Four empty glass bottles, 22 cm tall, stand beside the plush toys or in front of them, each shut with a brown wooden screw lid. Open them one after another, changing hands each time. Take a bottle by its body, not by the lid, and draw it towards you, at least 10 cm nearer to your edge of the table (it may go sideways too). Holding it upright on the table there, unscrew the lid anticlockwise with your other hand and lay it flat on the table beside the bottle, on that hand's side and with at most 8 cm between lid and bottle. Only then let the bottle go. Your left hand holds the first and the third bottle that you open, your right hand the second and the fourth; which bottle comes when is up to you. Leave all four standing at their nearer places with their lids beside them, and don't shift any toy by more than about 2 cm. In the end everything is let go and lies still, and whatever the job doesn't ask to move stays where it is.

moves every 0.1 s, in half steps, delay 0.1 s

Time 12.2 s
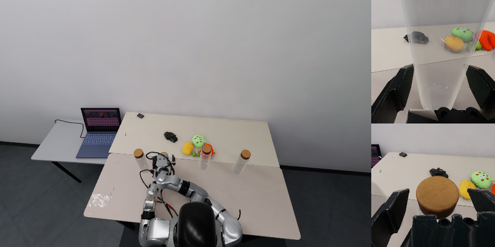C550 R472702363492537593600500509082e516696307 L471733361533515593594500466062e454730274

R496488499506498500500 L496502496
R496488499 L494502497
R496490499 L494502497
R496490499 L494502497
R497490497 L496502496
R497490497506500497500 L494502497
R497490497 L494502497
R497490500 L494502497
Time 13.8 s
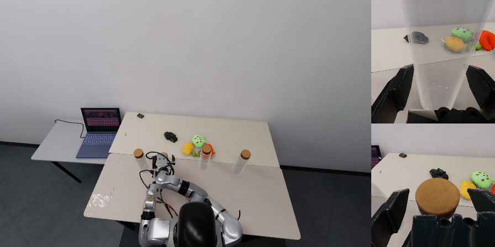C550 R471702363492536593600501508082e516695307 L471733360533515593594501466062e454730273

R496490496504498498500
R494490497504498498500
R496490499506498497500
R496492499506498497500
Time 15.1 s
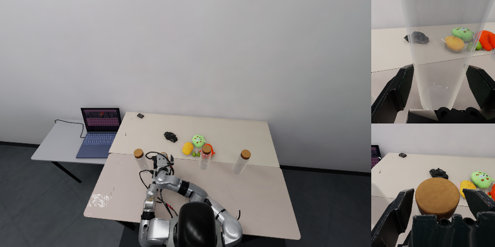C550 R471702363492536593600501509059e515695307 L471733360533515593594500466062e454730273

R494490497506500497460
R494490497506492497460
R494490497506484500460
R491492495506470500460
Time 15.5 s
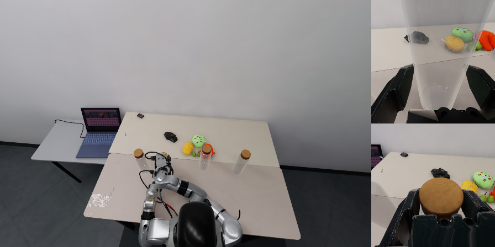C550 R470702363488536592599501512049e517696307 L471733360533515593594500467062e454730273

R490492493504460498490
R488494492503454497490
R488496492501452499490
R488498489501452499490
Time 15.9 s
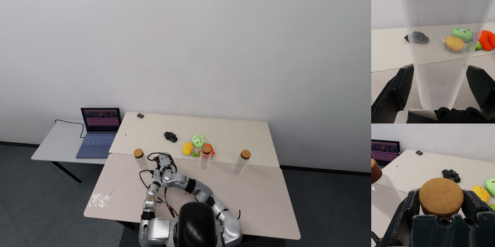C550 R469702363469536588594502533049e523699311 L471733360533515593594501467062e454730273

R490498491501454499490 L500500500500502500490
R490498491500454497490
R490498491500454497490
R491500489501454496490
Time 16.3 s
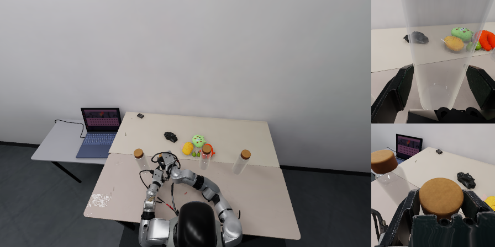C550 R468702363446536576582503557049e532699314 L471733360533515593594501466062e454730273

R492500490503454497490
R492500490503454497490
R492500490503454497490
R492502490501454496490
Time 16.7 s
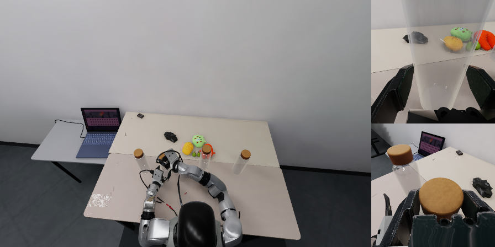C550 R467702362427536558563503577049e538697317 L471733360534515593594501465062e454730273

R495500490501454496490
R495500490501456496490
R497500492501456499490
R498496493501456499490
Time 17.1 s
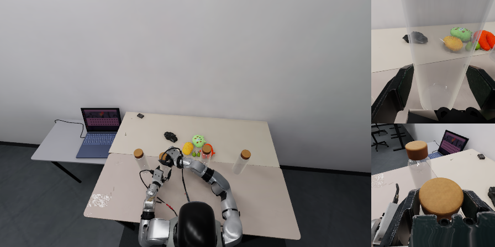C550 R467702361414536537540503591049e541693317 L471733360534515593594500465062e454730273

R498492493503458500490
R498484496506468500490
R500474497506476500490
R501470499504486501490 L499500501500502500490
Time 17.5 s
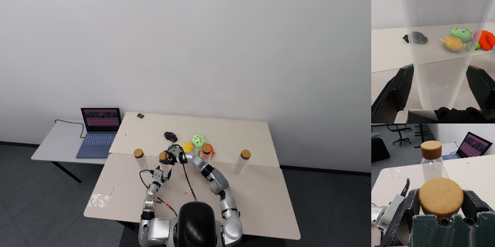C550 R466701359408535516519503598049e539690318 L471733360534515593594500465062e454730273

R500474500503492500490
R500478500503494500490
R500474500503496500490
R500476500503496500490
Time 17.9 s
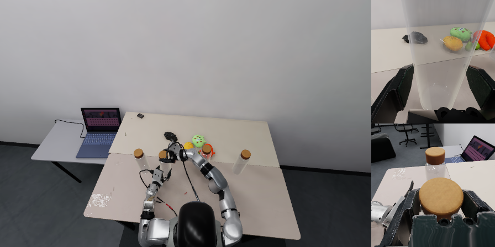C550 R466698359407534512513503599049e537687317 L471733360535515592593500465062e454730274

R500476500
R500482500501496499490
R499486499 L504500498
R499488499 L504500498
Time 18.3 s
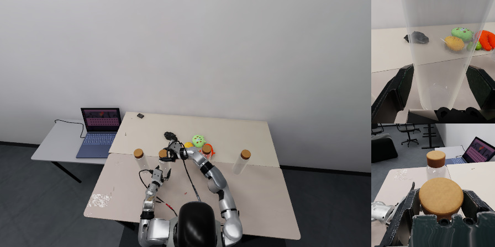C550 R467696359407535510511503599049e536685317 L470733360534515593594500466062e454730274

R499488499 L504500498
R496488499 L504500498
R496488499 L504500498
R497488500 L504500498
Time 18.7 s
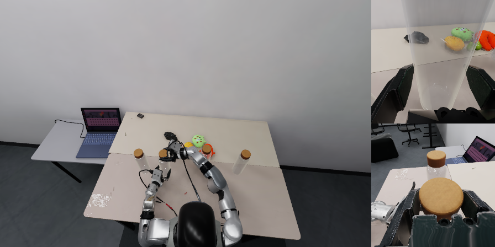C550 R467696360407535509511504599049e536685317 L470733360534515593594500465062e454730274

R497488497 L504500498
R497488497 L504500498
R497488497
R497490500
